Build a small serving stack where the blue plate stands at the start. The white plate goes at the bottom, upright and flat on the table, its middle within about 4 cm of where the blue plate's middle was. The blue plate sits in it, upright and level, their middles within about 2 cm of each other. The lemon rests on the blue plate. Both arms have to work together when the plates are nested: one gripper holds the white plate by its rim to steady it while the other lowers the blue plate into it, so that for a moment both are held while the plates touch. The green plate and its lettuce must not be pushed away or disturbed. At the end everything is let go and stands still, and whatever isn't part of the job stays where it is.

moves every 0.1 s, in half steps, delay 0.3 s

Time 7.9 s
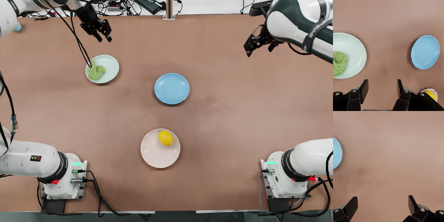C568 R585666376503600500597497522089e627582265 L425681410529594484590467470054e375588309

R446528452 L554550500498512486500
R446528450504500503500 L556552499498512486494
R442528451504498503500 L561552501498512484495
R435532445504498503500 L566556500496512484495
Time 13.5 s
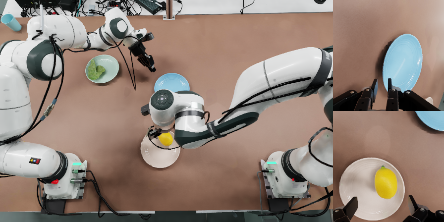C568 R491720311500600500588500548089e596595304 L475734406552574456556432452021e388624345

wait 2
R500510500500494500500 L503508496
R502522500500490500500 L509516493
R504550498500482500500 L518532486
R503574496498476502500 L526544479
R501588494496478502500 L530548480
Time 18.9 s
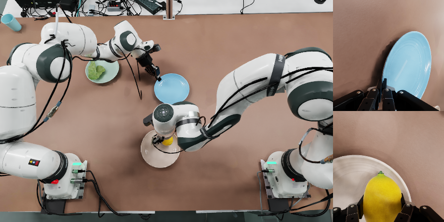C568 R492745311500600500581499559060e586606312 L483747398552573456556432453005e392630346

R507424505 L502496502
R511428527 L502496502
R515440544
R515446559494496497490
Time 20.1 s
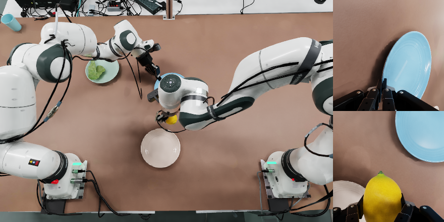C568 R498728335500600503582498557060e597598312 L483746399552573456556432453005e392630346

R485504560490496499490
R484506564490496499490
R485506578490496499490
R483506560490496499490
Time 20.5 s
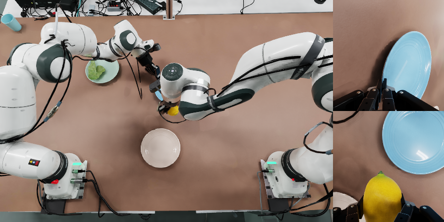C568 R500726346500600505582498557060e598599314 L483746399552573456556432453005e392630346

R483508562488496499490
R486508568488496499490
R487506580490496499490
R483508560490496501490
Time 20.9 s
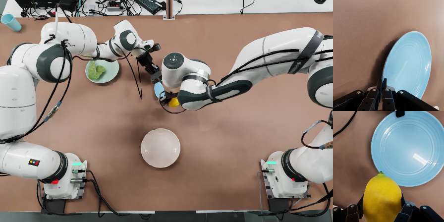C568 R501726357500600504582497557060e599601318 L483746399552573456556432453005e392630346

R483514562490496501490
R486520566490494501490
R487524576490494499490
R487542576490496499490
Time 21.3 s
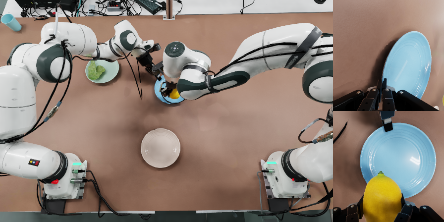C568 R502726368500600504582497557060e599604322 L483746398552573456556432453005e392630346

R486556566490496499490
R481558547490496501490
R481562528492494501490
R478558519494494501490
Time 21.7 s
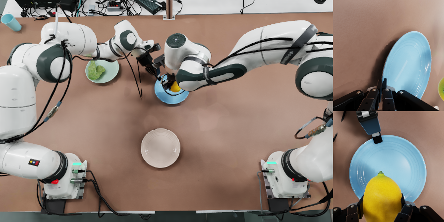C568 R504729379500600504582498557060e598608326 L483746398552573456556432453005e392630346

R478552515496494500490
R478546515496494500490
R478542515498494500490
R477532513498494500490
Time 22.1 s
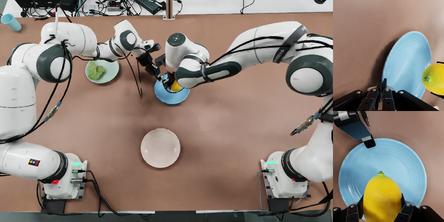C568 R504736382500600501583499556060e597613330 L483746398552573456556432453005e392630346

R479532511500494500490
R479532509500494500490
R479534509500494500490
R479536507498494500490
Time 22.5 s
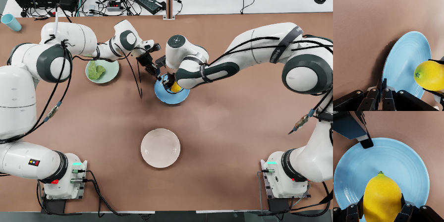C568 R504739382500600500583500556060e596615331 L483746398552573456556432453005e392630346

R479534507498494498490
R479528509500494498490
R479524509500494500490
R479520509
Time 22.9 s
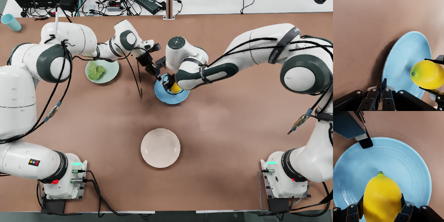C568 R504741382500600500583500556060e596616332 L483746398552573456556432453005e392630346

R481518508
R481518508
R483516508
R485512508
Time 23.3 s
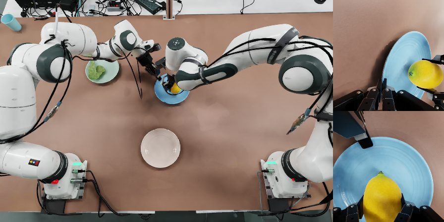C568 R504742382500600500582500557060e595617332 L483746398552573456556432453005e392630346

R493506505
R498498504
R504496502
R506496499
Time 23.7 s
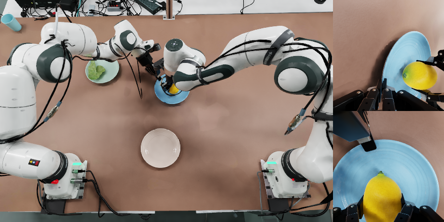C568 R501745383499600500581501559060e594619333 L483746398552573456556432453005e392630346

R506496497
R504496498
R504496498
R504496498
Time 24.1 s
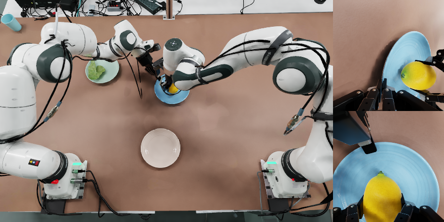C568 R501745384500600500581500559059e593620333 L483746398552573456556432453005e392630346

R502496498
R502496498
R502496498
R502496498500500498522
R502496498500500498522
R502496498500500500522
R500498498500500500516
hold
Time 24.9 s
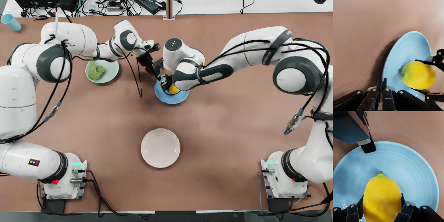C568 R501745383500600500581500559065e593620333 L483746398552573456556432453005e392630346

hold
hold
hold
hold
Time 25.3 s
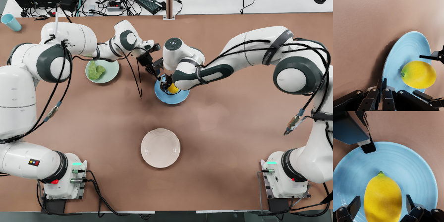C568 R501744383500600500581500559081e594619333 L483746398552573456556432453005e392630346

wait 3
R500488498
R500474498
R500440498497500504500
R500408498495500507500
R507394473484502520486
R516394448476502531486
R529434424476500531477
R540472411479500529490
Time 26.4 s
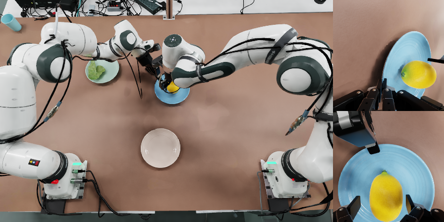C568 R499735383497600498581503559081e597615331 L483746398552573456556432453005e392630346

R538502401483500526491
R529512420488502520500
R525512422488502520491
R521506423488502522491
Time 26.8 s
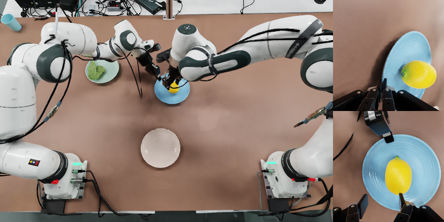C568 R502726372483598486579522558058e606608330 L483746398552573456556432453005e392630346

R522504415487502526491
R521500437490504519500
R525500437490504519490
R524500433490504521490
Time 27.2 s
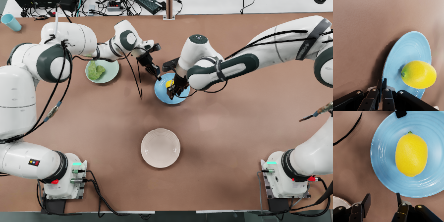C568 R504730359474594478576534556049e612605329 L483746398552573456556432453005e392630346

R523500421489504525491
R519500441492504519500
R519502439490504519491
R512502434489504524491
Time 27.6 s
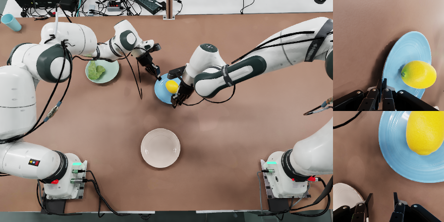C568 R507731347466590472572544553039e617603329 L483746398552573456556432453005e392630346

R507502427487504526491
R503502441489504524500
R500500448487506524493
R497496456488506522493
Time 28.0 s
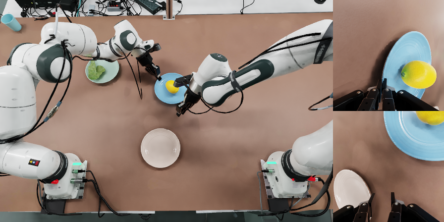C568 R511733336460586468569551551030e623603331 L483746398552573456556432453005e392630346

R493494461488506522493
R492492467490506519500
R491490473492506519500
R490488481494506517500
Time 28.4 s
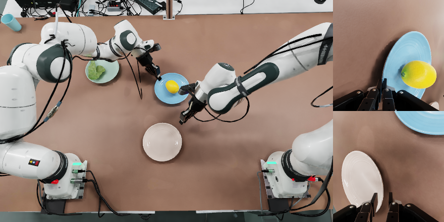C568 R513735327455581463565558548023e628606335 L483746398552573456556432453005e392630346

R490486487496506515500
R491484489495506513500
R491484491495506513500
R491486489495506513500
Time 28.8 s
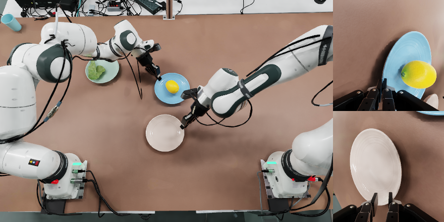C568 R514736322451578461563563546023e631610338 L483746398552573456556432453005e392630346

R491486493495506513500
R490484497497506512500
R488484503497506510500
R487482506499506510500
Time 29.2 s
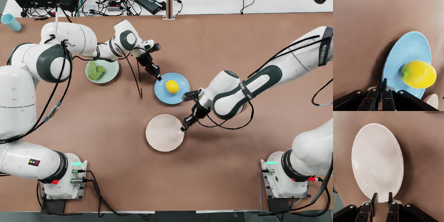C568 R514736320450576460562564545023e633611339 L483746398552573456556432453005e392630346

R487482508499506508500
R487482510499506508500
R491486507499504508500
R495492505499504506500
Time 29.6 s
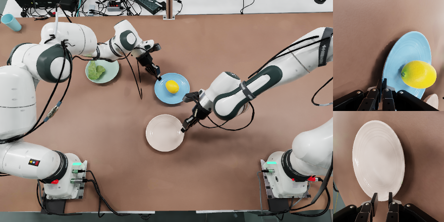C568 R514736319448575459561566545023e634612340 L483746398552573456556432453005e392630346

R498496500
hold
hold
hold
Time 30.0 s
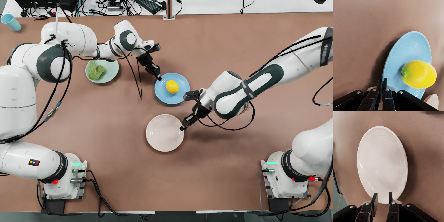C568 R513734320445573460560568543023e635613340 L483746398552573456556432453005e392630346

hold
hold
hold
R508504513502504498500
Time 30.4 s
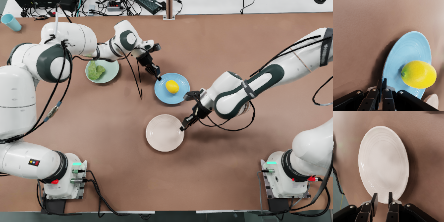C568 R513734320444573460559569542023e636614341 L483746398552573456556432453005e392630346

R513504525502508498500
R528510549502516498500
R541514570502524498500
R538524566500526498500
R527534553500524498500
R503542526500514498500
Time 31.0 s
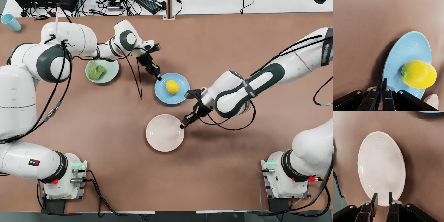C568 R514734325441573464562569539023e638614341 L483746398552573456556432453005e392630346

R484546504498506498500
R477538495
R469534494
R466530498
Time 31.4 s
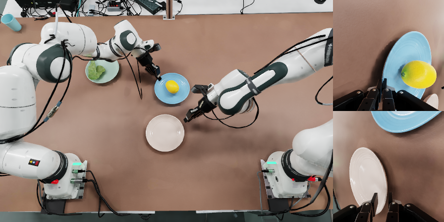C568 R518739332439574471566568533023e640616342 L483746398552573456556432453005e392630346

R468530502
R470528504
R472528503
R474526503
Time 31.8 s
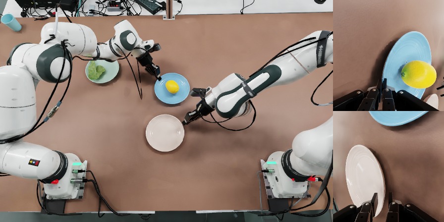C568 R516742330439574470566568532023e637619344 L483746398552573456556432453005e392630346

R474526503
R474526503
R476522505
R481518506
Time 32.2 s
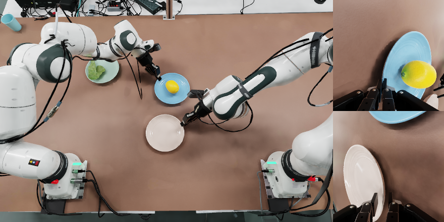C568 R514745329439573470566568532023e634621346 L483746398552573456556432453005e392630346

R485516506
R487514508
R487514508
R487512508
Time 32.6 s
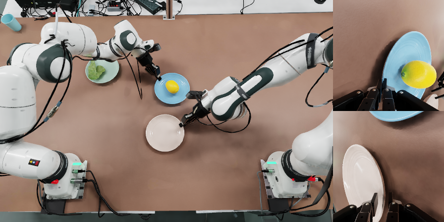C568 R512746328439573470566568532023e632622347 L483746398552573456556432453005e392630346

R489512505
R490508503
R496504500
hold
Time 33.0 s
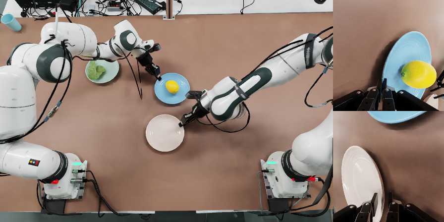C568 R511747329439574470566568532023e631623347 L483746398552573456556432453005e392630346

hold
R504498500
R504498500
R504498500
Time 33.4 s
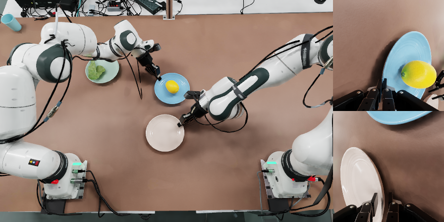C568 R510748329439574470566568532023e630624347 L483746398552573456556432453005e392630346

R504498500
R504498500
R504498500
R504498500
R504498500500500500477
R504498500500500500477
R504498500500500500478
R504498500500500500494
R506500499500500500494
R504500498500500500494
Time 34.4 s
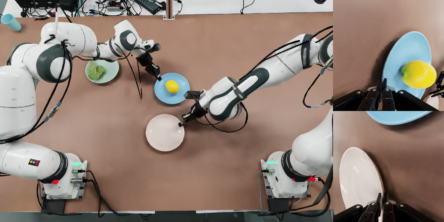C568 R510747330439573470566568532007e630624347 L483746398552573456556432453005e392630346

R504500498
R503500496
R503500496
R503500496
R503500496 L500492500
R502500496 L498484500
L490466501
L482452500
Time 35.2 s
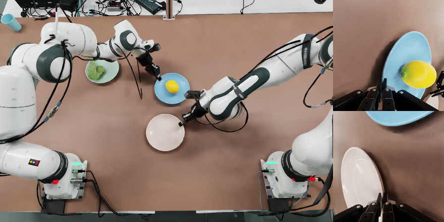C568 R511747330439573470566568532006e631624347 L483746398552573456556432453005e392629346

R500492504500504500494 L464438500
R501482510500506500494 L447430498498502500495
R506468534500516500494 L439432497
R509456555500524500494 L439436495
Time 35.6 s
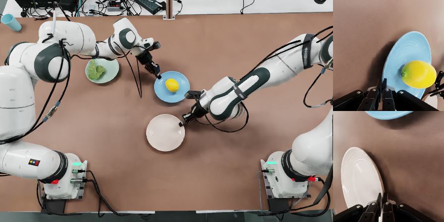C568 R511747330439573470566568532006e632624347 L482741400552574457556433452005e391626345

R512458581500530498494 L453454492
R517468595500532496494 L467468490
R517478595500532496494 L480480488
R516482597500532496494 L489490489498504496495
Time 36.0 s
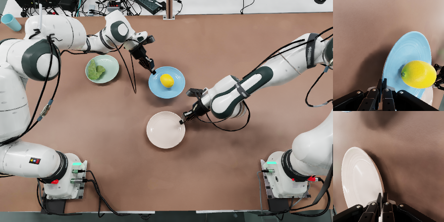C568 R512744335436572474567569527006e635623347 L474732401552574458557433452005e387620342

R510484602500534496494 L495494491500504496495
R507486606500534498494 L497494492500504496495
R505486612500534498494 L497494494499504494495
R506490616498534498494 L498494496499504494495
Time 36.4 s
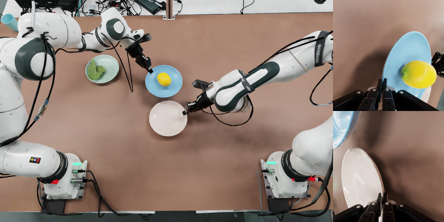C568 R517743347434573483570568519006e640622346 L472730401551575457558433453005e385617341

R506492616498534498494 L498492496499504494495
R505494612498534498494 L500492496
R502494602498532498494 L502492498
R499496591498528498494 L504494498
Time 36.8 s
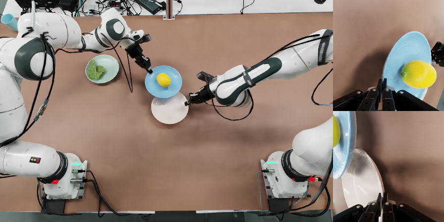C568 R520742361432573493573568509006e642622346 L471730400551574457557433452005e385617341

R494496571498522500494 L504496500
R493500561498518500494 L504498500
R490504554496516500494 L504498502
R488506550496514500494 L504498502
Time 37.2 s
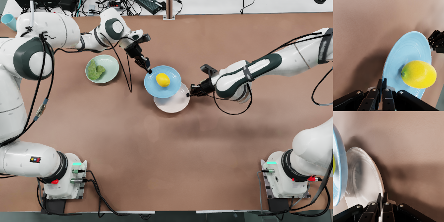C568 R522742373432574500574568501006e643622346 L471730400551574456556432451005e385617341

R485508546496514500494
R483506540496512500494
R480510535496510502494
R478512533496510502494
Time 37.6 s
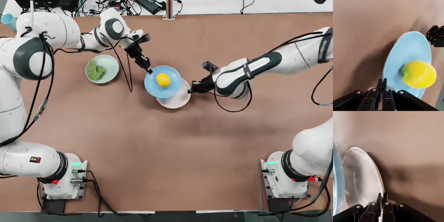C568 R524743377433574503574567499006e643623346 L471729400552573456555432452005e385617341

R476514533496508502494
R476514533496508502494
R475510529498506500494
R475508525498506500494
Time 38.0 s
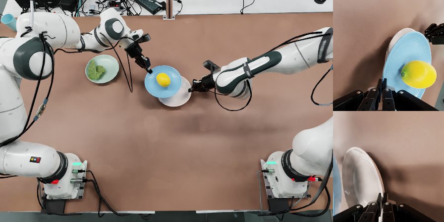C568 R525744379433574504574567498006e643624346 L471729400552573456555432452005e385617341

R475504523
R476502521
R478502521
R478502521
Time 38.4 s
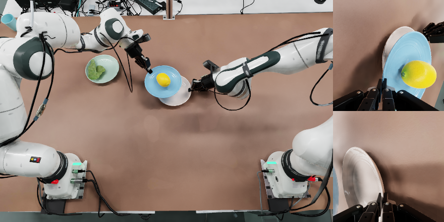C568 R525746380433574504574567497006e643625347 L471729400552573456555432452005e385617341

R480502519
R483502512
R491502505
hold
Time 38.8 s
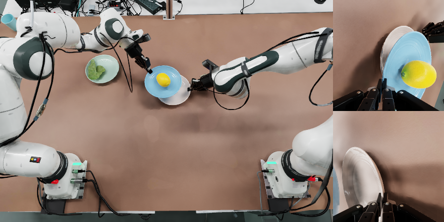C568 R523746382433574505574567496006e641625347 L471729400552573456555432452005e385617341

R504500500
R506500499
R506498499
R504498500
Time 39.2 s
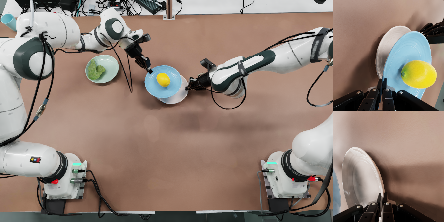C568 R521746383433574505574567495006e640626348 L471729400552573456555432452005e385617341

R504496500
R504496500
R504496500
R504496498
R502496498
R502496496
R499496494
R499496494
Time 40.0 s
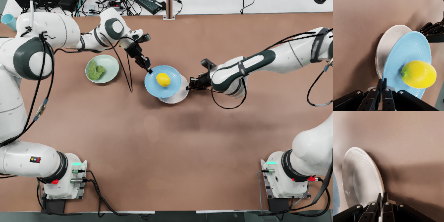C568 R522746383433574505574567494006e640626348 L471729400552573456555432452005e385617341

R500498496
R502500496
R503500496
R504500498
R504502498 L510506497502500500495
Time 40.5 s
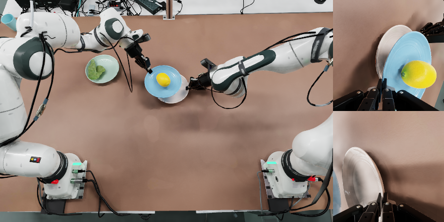C568 R522746383433574505573568494006e640626348 L471729400552573456555432452005e385617341

R502506500502500502494 L519512492504500500495
R502508502 L536524484508500497495
R500510504504500503494 L546532480512498497495
R499508506504500503494 L542532479512498497495
R497508506504498503494 L536532480510498497495
R495506507504498503494 L526530483508498497495
R495506507506498503494 L519524488508498497495
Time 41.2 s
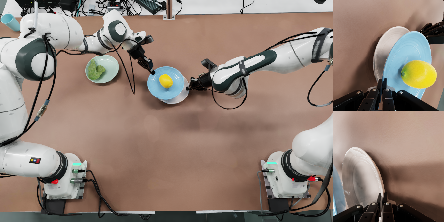C568 R523746383433574505573568493006e641626348 L477732398553574458554433449005e387618341

R495504507506498503494 L513524490506496497495
R495504507506498503494 L509524493
R495504505504498503494 L507522493
R497504504 L505518495
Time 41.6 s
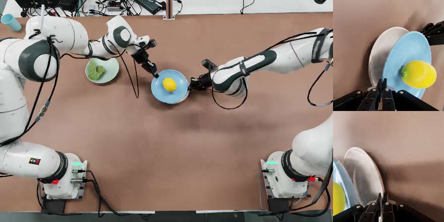C568 R523747383432574505573568493006e641627348 L480736396554574460553433448005e388619341

R497502504 L505518495
R497500504 L505518495
R497498504 L506520497
R497498504 L506516497
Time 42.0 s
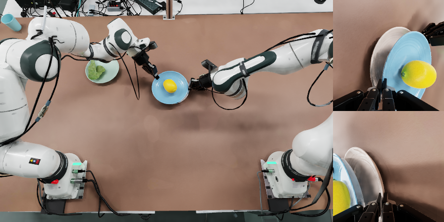C568 R522747383431573506572569495006e642628349 L480738396554574460553433448005e389620342

R498498504 L508510497
R498500504 L508506497
R498500504 L506504499
L506504499
